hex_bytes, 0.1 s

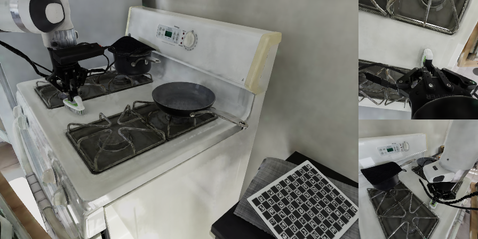R -345 350 693, 0 100 0, -62 0 -79, 17. Camera 403, 2 53 85, 100 -4 0

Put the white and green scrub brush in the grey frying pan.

80E7FC763800800800FA8
